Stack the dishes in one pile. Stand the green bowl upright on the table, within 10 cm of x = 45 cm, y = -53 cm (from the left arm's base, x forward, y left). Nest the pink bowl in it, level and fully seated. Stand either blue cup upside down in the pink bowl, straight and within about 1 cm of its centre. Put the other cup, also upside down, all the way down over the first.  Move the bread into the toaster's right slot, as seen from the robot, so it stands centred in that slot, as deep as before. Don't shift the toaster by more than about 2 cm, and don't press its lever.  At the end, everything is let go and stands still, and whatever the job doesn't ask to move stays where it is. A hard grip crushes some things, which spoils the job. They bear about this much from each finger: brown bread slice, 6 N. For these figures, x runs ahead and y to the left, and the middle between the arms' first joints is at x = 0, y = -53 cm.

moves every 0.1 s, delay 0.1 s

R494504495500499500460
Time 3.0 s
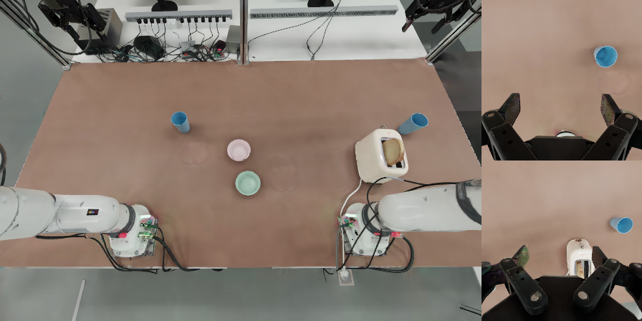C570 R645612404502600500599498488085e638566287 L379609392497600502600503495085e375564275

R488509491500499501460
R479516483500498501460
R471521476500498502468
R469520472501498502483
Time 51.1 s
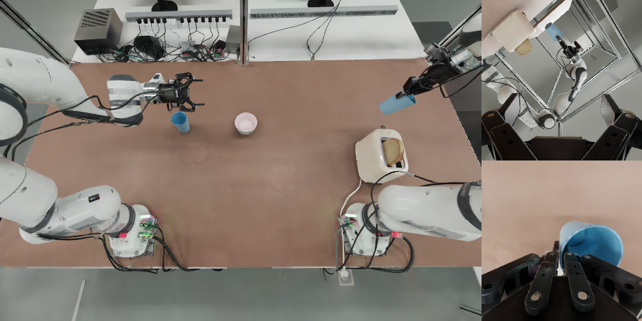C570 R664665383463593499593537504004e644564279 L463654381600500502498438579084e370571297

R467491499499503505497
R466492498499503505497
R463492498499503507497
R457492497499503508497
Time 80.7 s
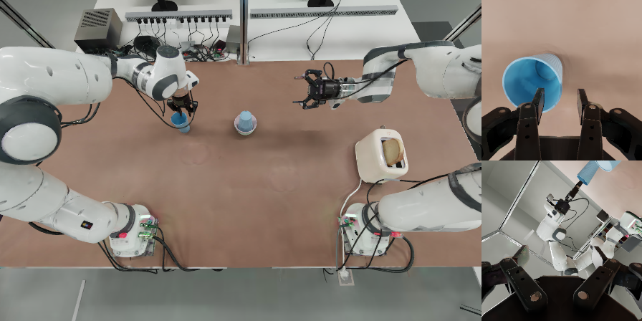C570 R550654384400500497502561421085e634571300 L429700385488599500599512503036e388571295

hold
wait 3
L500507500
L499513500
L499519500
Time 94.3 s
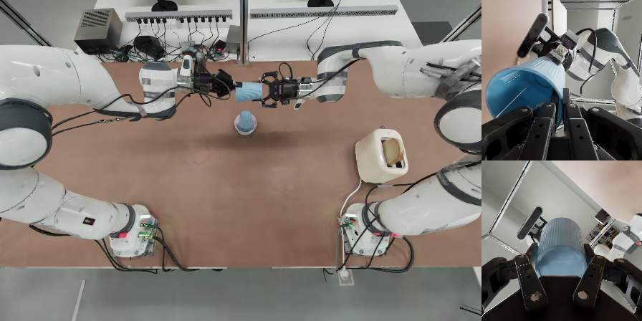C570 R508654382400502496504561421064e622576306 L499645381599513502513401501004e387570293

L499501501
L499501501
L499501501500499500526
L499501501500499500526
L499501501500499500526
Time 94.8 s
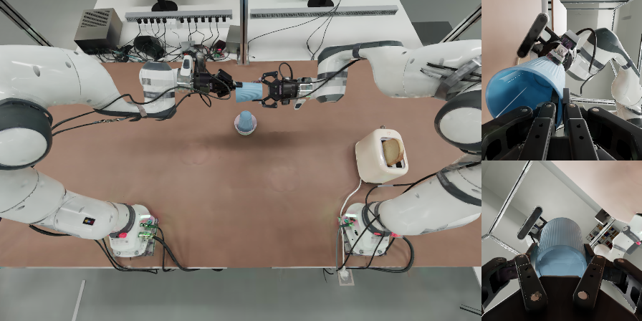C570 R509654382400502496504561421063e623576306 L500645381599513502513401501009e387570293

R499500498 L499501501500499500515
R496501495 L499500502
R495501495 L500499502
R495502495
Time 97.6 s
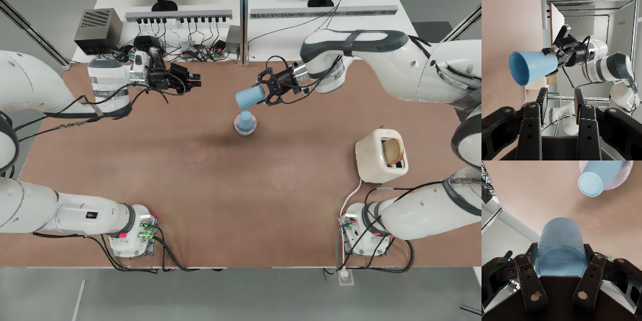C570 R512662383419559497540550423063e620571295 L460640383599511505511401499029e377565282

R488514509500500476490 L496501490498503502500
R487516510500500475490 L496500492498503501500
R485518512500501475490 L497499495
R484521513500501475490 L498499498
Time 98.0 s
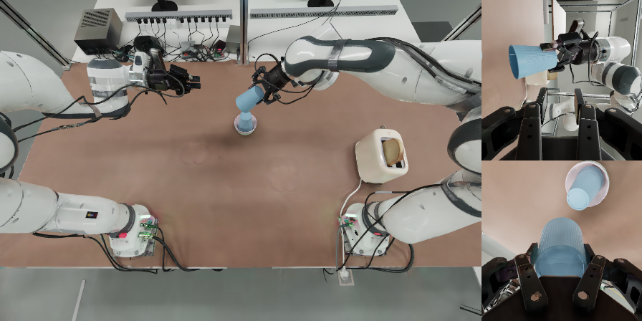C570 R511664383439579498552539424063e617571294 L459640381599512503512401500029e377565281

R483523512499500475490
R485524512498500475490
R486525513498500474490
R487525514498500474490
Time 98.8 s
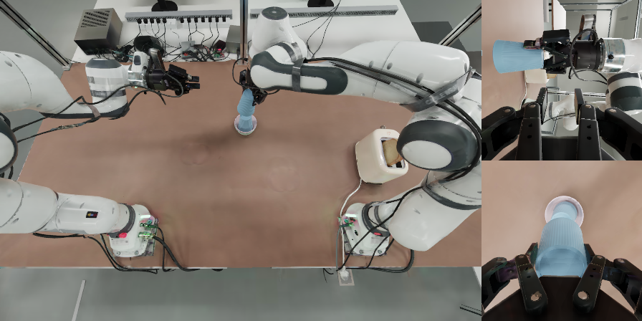C570 R507671384487599500564509424063e601581301 L459640381599512502512401501029e376565281

R493528512500500488490
R496525511500501492490
R498522509499501495490
R500520507499501496490
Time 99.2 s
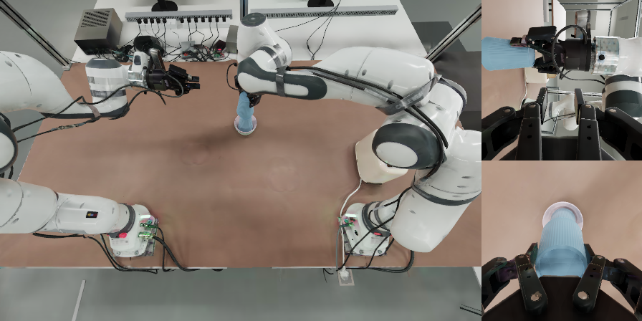C570 R505676385497600500565503424063e595588304 L459640380599512502512401501029e376565281

R500520505499500496490
R500520504499500496490
R500519504499500496490
R499517504499500496490
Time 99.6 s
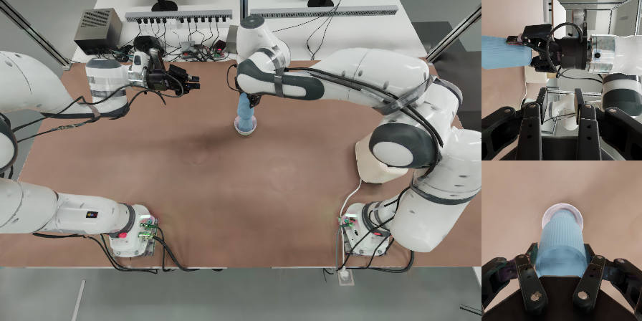C570 R505678386498600500565502424063e594589305 L459640380599512502512401501029e376565281

R499515505499500497490
R499514505500500497490
R499513504500500497490
R499513504500500497490
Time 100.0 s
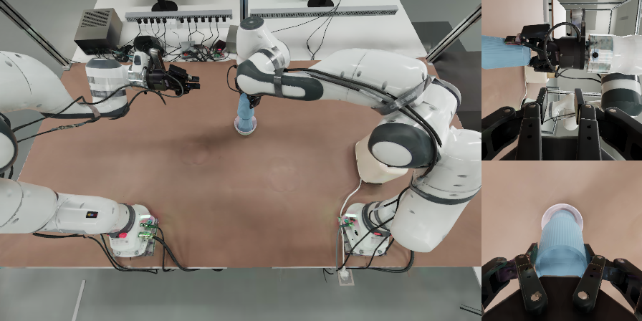C570 R505679386498600500565501424063e594589305 L459640380599512502512401501029e376565281

R498512504
R498509503
R498505502
hold
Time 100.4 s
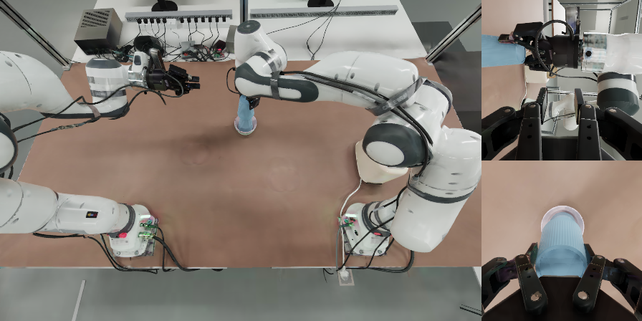C570 R505682387500600500565500424063e592591307 L459640380599512502512401501029e376565281

R500497500
R501496499
R502497498
R502499498
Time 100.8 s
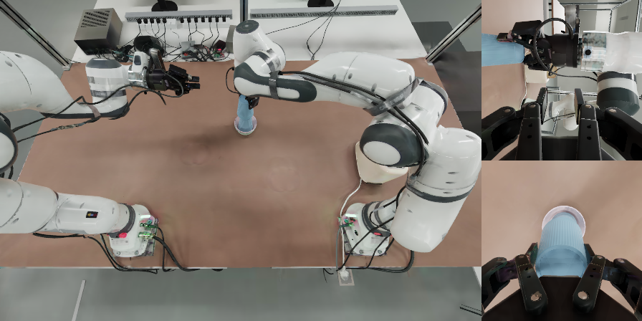C570 R504682387500600500565500424063e591592307 L459640380599512502512401501029e376565281

R502500498
R502500498
R502500498
R502500498
R502500498
R502500498
R502500498
R502500498
R502500498
R502499498
R501499499
hold
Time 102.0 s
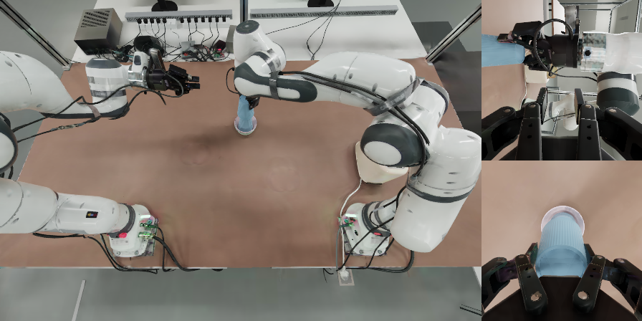C570 R505682387501600500565499424063e592592307 L459640380599512502512401501029e376565281

hold
hold
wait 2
R500506498
R502511495
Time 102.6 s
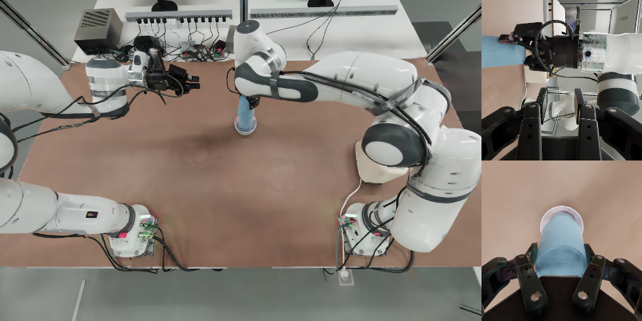C570 R505682386501600500565499424063e592592307 L459640381599512502512401501029e376565281

R502518495
R502521495
R501527497
R500532498
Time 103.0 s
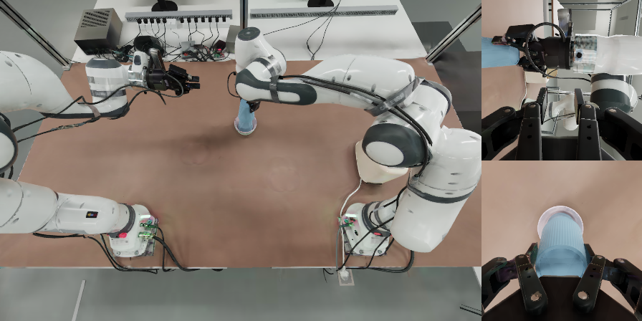C570 R506687385501600500565499424063e592591307 L459640381599512502512401501029e376565281

R499537500
R497542501
R496543503
R496543503
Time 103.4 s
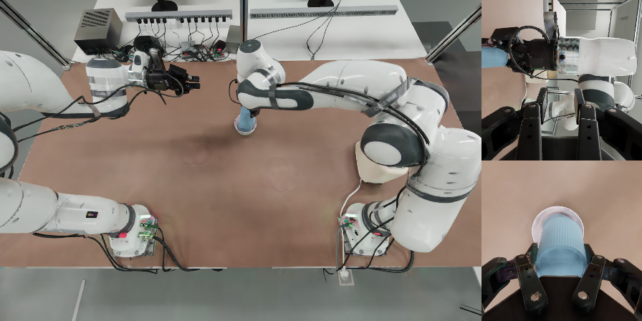C570 R507697384500600500565500424063e591593307 L459640381599512502512401501029e377565281

R496538503
R497533503
R497522503
R497513504
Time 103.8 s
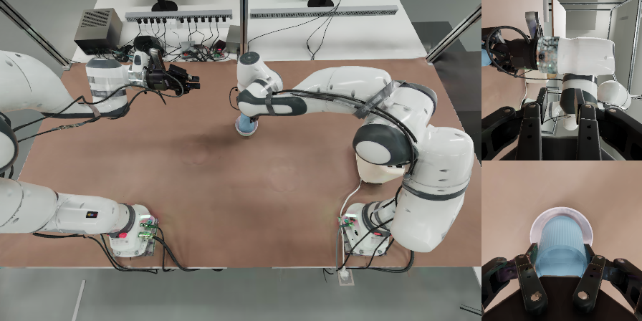C570 R507707384500600500565500424063e589596309 L459640381599512502512401501029e377565281

R497506504
R497506504
R497506504500500500522
R497506504500500500522
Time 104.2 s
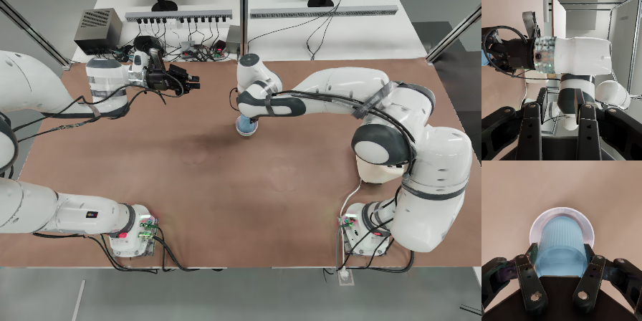C570 R507708384500600500565500424063e589597309 L459640381599512502512401501029e377565281

R497506504500500500522
R497506504500500500516
R496503504
R496500504
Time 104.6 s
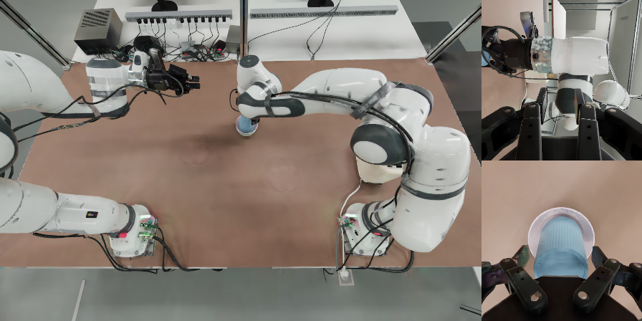C570 R507710384500600499565499424085e589597310 L459640381599512502512401501029e377565281

R497498504
R498497502
R500498500
hold
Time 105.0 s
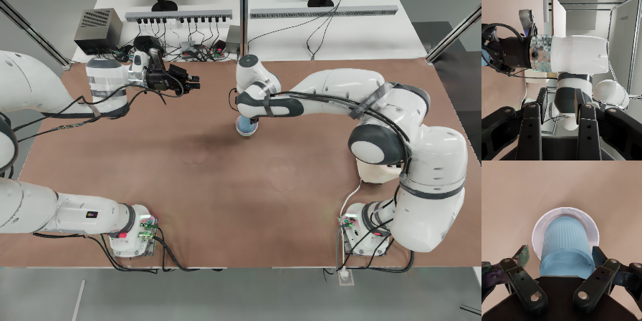C570 R505709385500600500565500424085e588598310 L459640381599512502512401501029e377565281

R502500498
R502500498
R502491498
R502482499
R504463498
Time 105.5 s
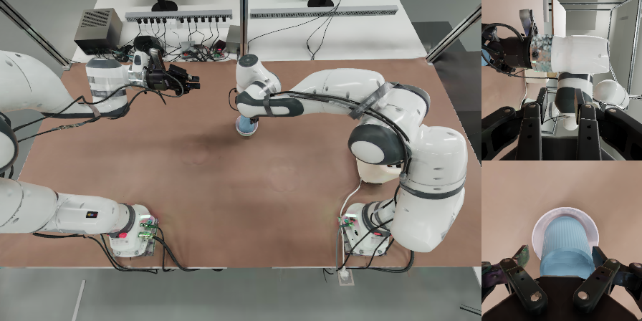C570 R506709385500600500565500424085e589598310 L459640381599512502512401501029e377565281

R507446496499498500500
R522435490498495500500
R535430484498492501500
R551437478497490502500
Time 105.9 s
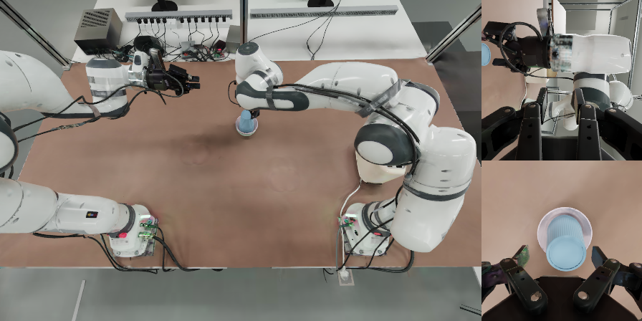C570 R507696386501600500566499425085e591593308 L459640381599512502512401501029e377565281

R563446470496489503500
R564460465495489503460
R559470462494490503460
R552477461494491504460
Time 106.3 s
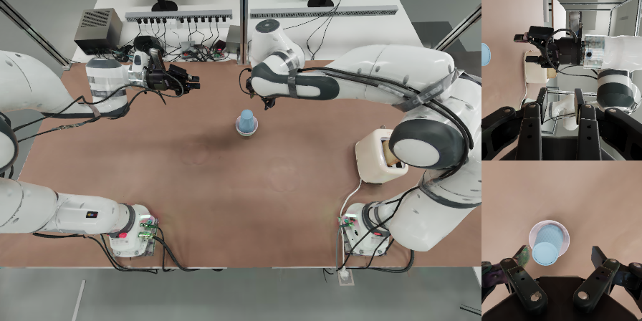C570 R522679384502600499572498430077e602581301 L459640381599512502512401501029e377565281

R536486466495493504476
R535487467495493505491
R536486467495493505500
R540484467495492505500
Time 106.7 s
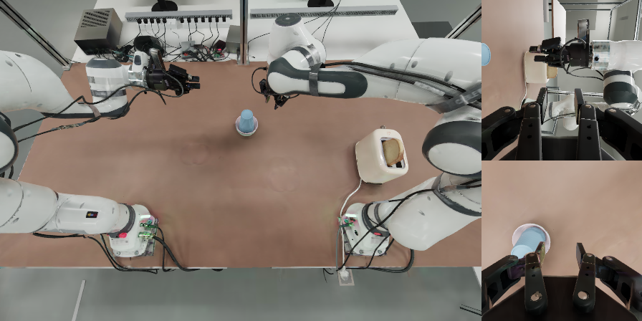C570 R534674379502600497576496435045e610574295 L459640381599512502512401501029e377565281

R533486471496493505500
R535485469496493505500
R537485468496493505500
R542485467495492505500
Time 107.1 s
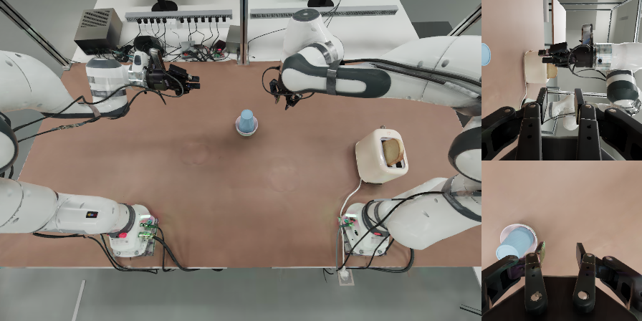C570 R544670375502600495579496439045e617569289 L459640381599512502512401501029e377565281

R534488471496494505500
R536487471496494506500
R537488470496493506500
R542487468496493506500
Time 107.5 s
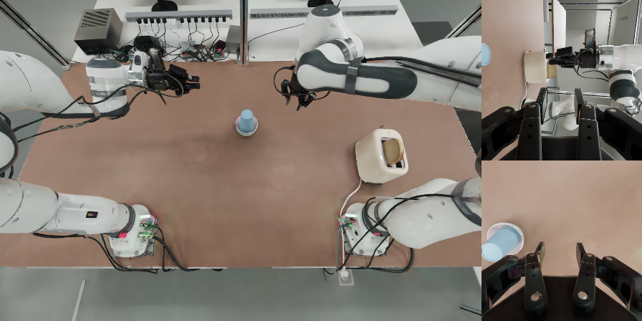C570 R555666371502600492582494443045e623566283 L459640381599512502512401501029e377565281

R533489472497494506500
R534489471497494506500
R536489469497493506500
R540489468496492506500
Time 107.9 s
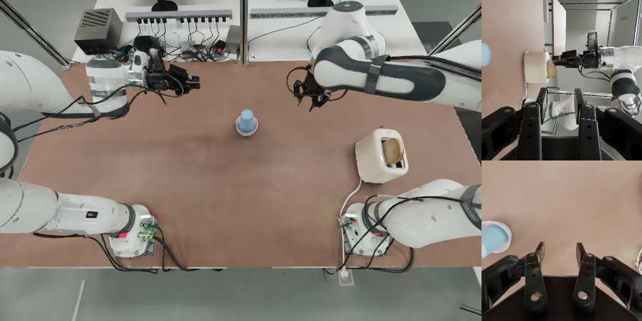C570 R566662367501600490585494448045e629564276 L459640381599512502512401501029e377565281

R532491472497494506500
R533491472497494506500
R534492470497493507500
R539492469497492507500
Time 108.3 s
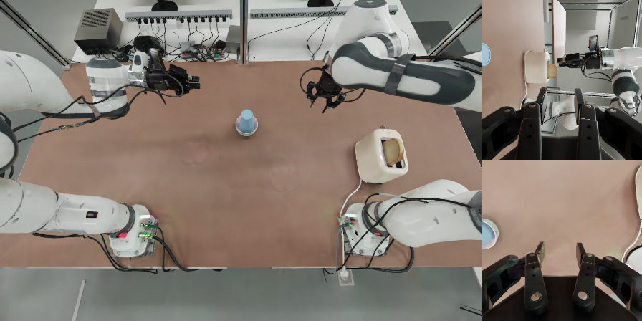C570 R577659363501599488588493452045e634563270 L459640381599512502512401501029e377565281

R531493473498494506500
R532493472498494506500
R534493471498493506500
R539493470498492506500
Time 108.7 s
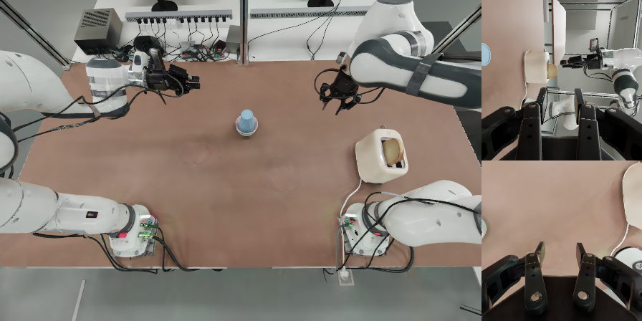C570 R588657359500599485590493456045e639562263 L459640381599512502512401501029e377565281

R532495474499493505500
R534496474500493505500
R537496474500492504500
R543496472500491504500
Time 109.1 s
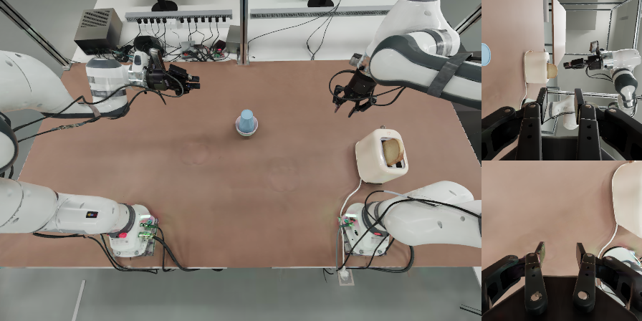C570 R598654354498598483592495461045e644563257 L459640381599512502512401501029e377565281

R535497476500493504500
R535498476500493504500
R537498475500492503500
R542499473500491503500
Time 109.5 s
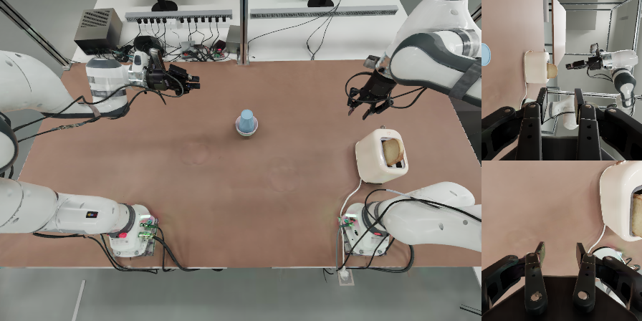C570 R610652350498598481594495465045e648564251 L459640381599512502512401501029e377565281

R532500477501492503500
R533500476501492504500
R535501475501492504500
R540502473500491504500
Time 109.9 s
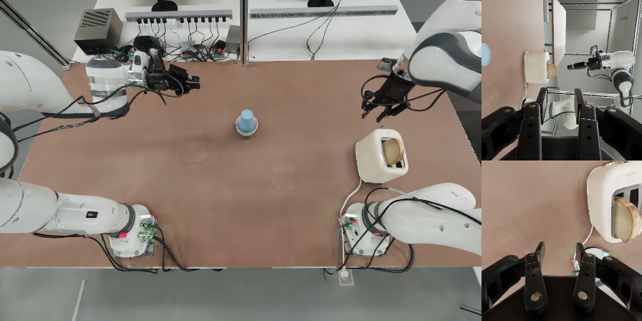C570 R621651346499598479595495470045e650565246 L459640381599512502512401501029e377565281

R531502477501492504500
R531504476501492504500
R533505475501491504500
R538506474500491504500
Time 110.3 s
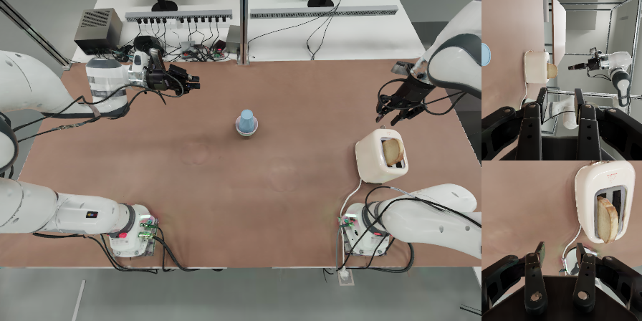C570 R633651342499597477597495475045e653567241 L459640381599512502512401501029e377565281

R529506477501492504500
R529508477501492504500
R530512477501491504500
R534514475501490504500
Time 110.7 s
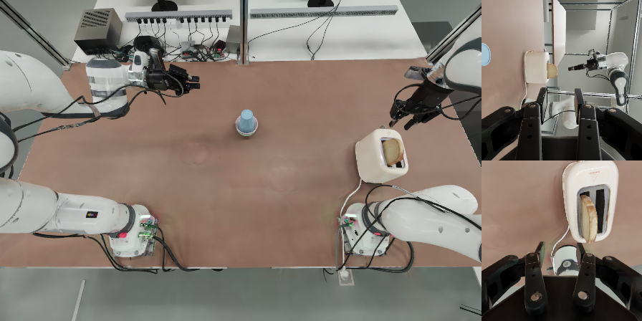C570 R645652338499597475598496480045e654569237 L459640381599512502512401501029e377565281

R526513478501492504500
R520518480501492504500
R514521483502492503500
R511523485502492503500
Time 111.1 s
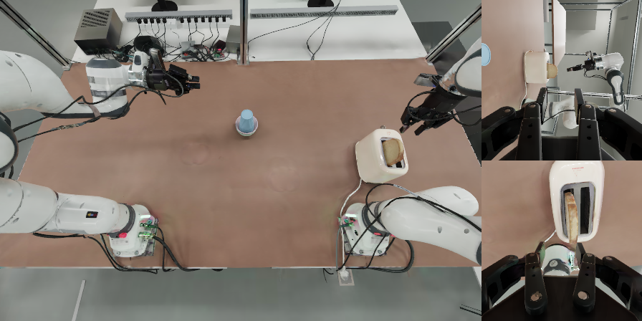C570 R655655334499596473599497484045e655570234 L459640381599512502512401501029e377565281

R508523487503493504500
R506520490503494504500
R502516492503494504500
R499514494504495503500
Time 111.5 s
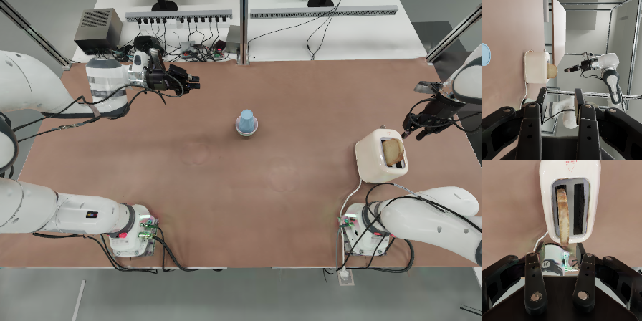C570 R659660331499596471599497488045e656570234 L459640381599512502512401501029e377565281

R497514495504495503500
R497515495504495503500
R497516495504496503500
R497516495504496503500
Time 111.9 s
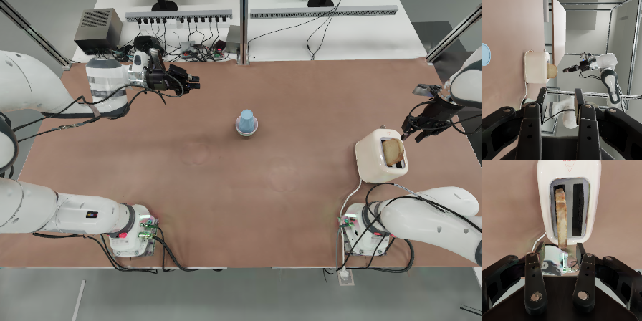C570 R660663331499596471599497489045e656570234 L459640381599512502512401501029e377565281

R497515496504496503500
R496512496504496503500
R496509497503496502500
R495507497503496502500
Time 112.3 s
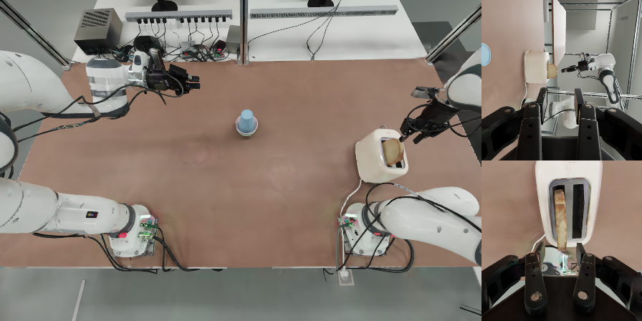C570 R661665330499596471599498489045e656570234 L459640381599512502512401501029e377565281

R495507497503496502500
R495507497503496502500
R495507497503496502500
R496505497503497502500
R497502497503498502500
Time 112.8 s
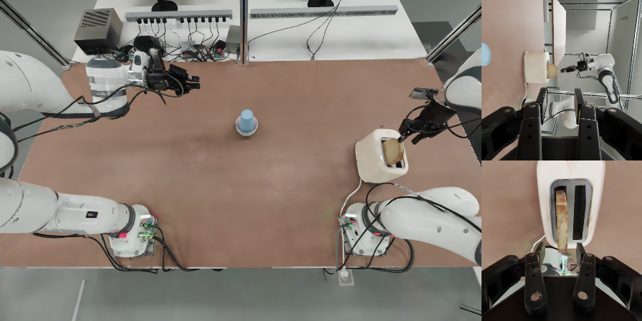C570 R660666330499596472600498491045e656570233 L459640381599512502512401501029e377565281

R497499497502499501500
R498498498
R498498499
hold
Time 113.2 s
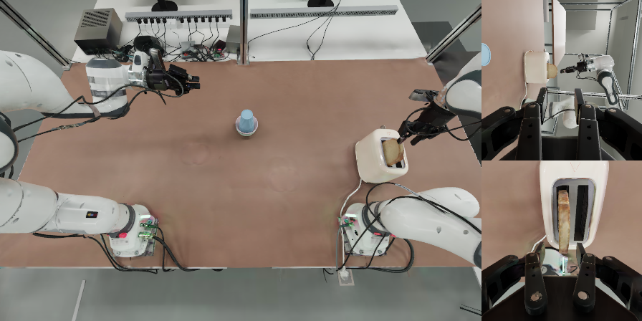C570 R660667329498597474600500492045e656571231 L459640381599512502512401501029e377565281

hold
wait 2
R501507501
R501512500
R501518501
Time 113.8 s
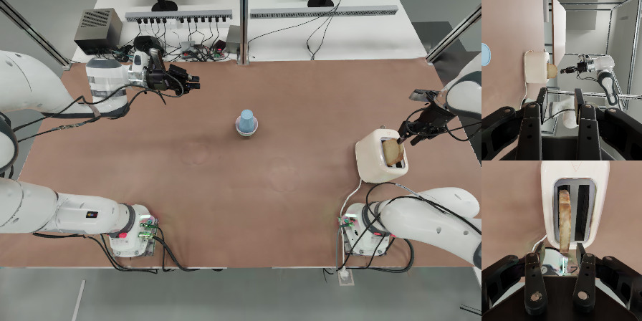C570 R659667329498597474600500493045e656572230 L459640381599512502512401501029e377565281

R502522501
R503523502
R504524502
R505524503
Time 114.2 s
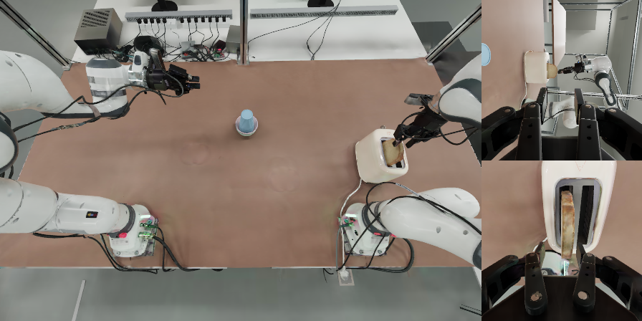C570 R658672329498597475600500493045e656571231 L459640381599512502512401501029e377565281

R505524503
R505523503
R505522503
R506516502
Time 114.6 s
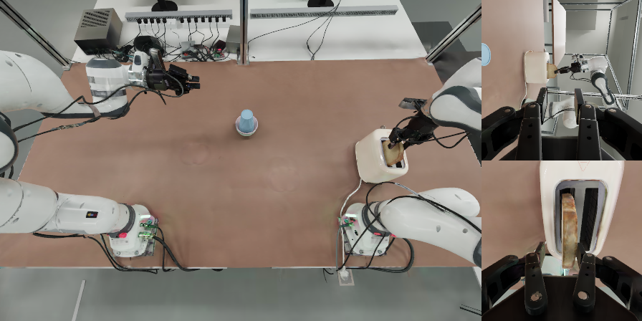C570 R658678329498597475600500493045e655570233 L459640381599512502512401501029e377565281

R506511502
R506506502499500500483
R506504503499500500483
R506504503499500500484
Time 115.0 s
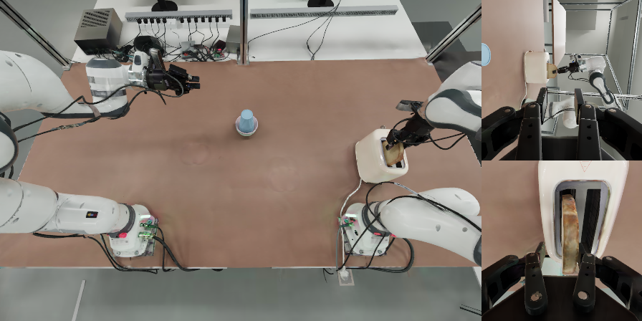C570 R658680329498597475600500493037e655570234 L459640381599512502512401501029e377565281

R506504502
R505503502
R503502502
R502501502
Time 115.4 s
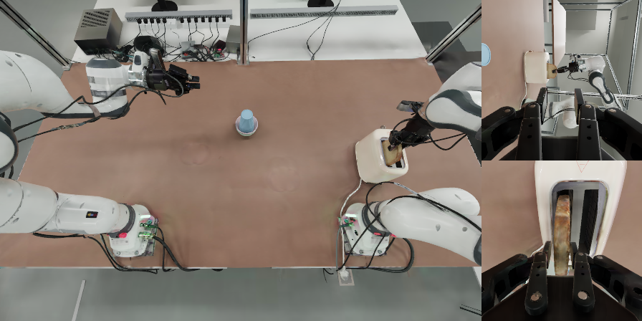C570 R659681329498597475600500492028e655569235 L459640381599512502512401501029e377565281

R501499503
R501498503
R500497503
R500497502
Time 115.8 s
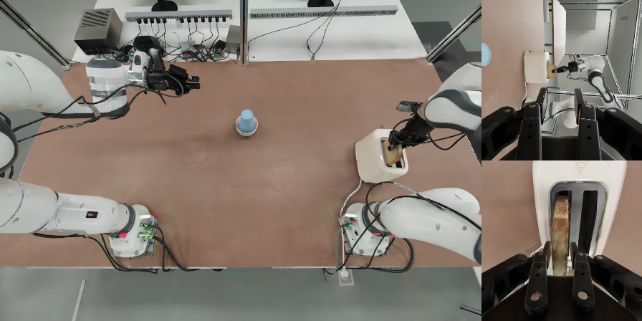C570 R660682329498597474600500493028e655569236 L459640381599512502512401501029e377565281

R499498501500500500490
R498499500500500500490
R498499499500500500490
R499499499
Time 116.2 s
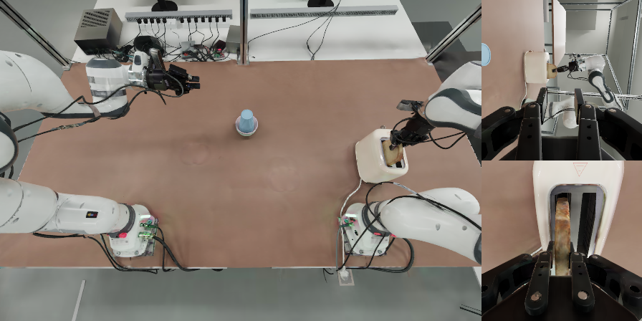C570 R660681330498597474600500493018e655569236 L459640381599512502512401501029e377565281

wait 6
R499492499
R499484499
R499474499
R497466500
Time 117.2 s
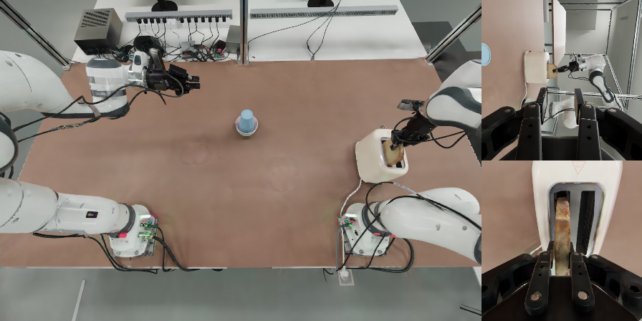C570 R660680329498596473600500493018e655569236 L459640381599512502512401501029e377565281

R495462500
R493461500
R494464499
R495467499502501502500
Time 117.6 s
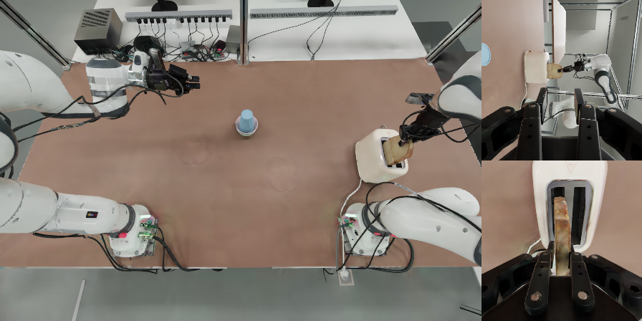C570 R662670330500596473600498494018e655570233 L459640381599512502512401501029e377565281

R502476499502501503500
R508483499502501503500
R513493498501501503500
R516499497501500503500
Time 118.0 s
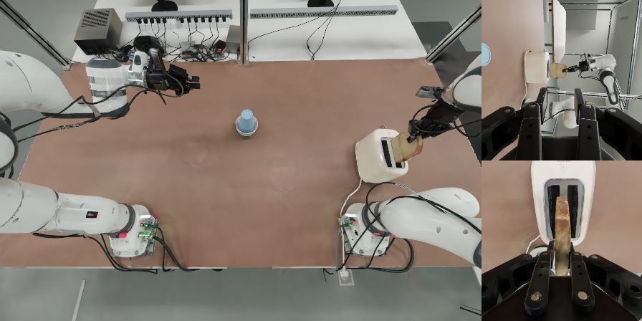C570 R664663330500596473600498492018e656571231 L459640381599512502512401501029e377565281

R514501497
R511506498
R508508499
R507510500
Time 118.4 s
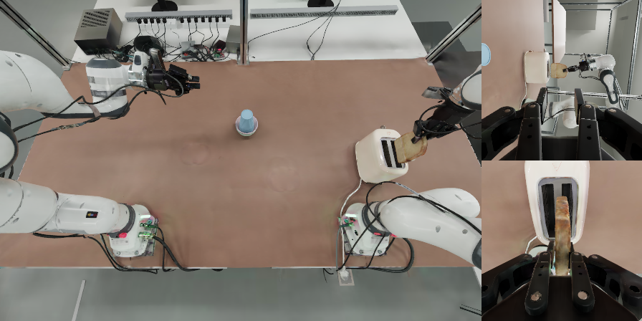C570 R667663329498596473600500491018e656571231 L459640381599512502512401501029e377565281

R506511501
R504513501
R503516502
R502518501
